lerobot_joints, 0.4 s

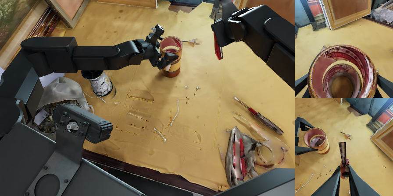R joints -102 40 101 -94 -93 -3 44, 658 -102 285, 48 47 -74, 77 -63 11, 14. L joints 62 -37 -82 101 68 26 -20, 652 57 137, 72 -55 -43, -61 -79 0, 85. Torso joints 20. Base. Camera 169 -177 759, 37 31 -88, 47 -88 -11
{"right_j1.pos": -101.8, "right_j2.pos": 40.1, "right_j3.pos": 100.7, "right_j4.pos": -94.4, "right_j5.pos": -92.7, "right_j6.pos": -2.5, "right_j7.pos": 44.4, "right_grip.pos": 14, "left_j1.pos": 61.6, "left_j2.pos": -36.8, "left_j3.pos": -81.7, "left_j4.pos": 100.6, "left_j5.pos": 68.3, "left_j6.pos": 25.7, "left_j7.pos": -20.0, "left_grip.pos": 85, "t1.pos": 20.0, "forward.pos": 0.0, "left.pos": 0.0, "turn_left.pos": 0.0}

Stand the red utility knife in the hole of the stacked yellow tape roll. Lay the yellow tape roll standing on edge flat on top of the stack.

{"right_j1.pos": -101.7, "right_j2.pos": 40.1, "right_j3.pos": 100.6, "right_j4.pos": -94.3, "right_j5.pos": -92.7, "right_j6.pos": -2.6, "right_j7.pos": 44.3, "right_grip.pos": 0, "left_j1.pos": 60.9, "left_j2.pos": -36.7, "left_j3.pos": -81.8, "left_j4.pos": 100.3, "left_j5.pos": 68.0, "left_j6.pos": 25.3, "left_j7.pos": -19.1, "left_grip.pos": 73, "t1.pos": 20.0, "forward.pos": 0.0, "left.pos": 0.0, "turn_left.pos": 0.0}
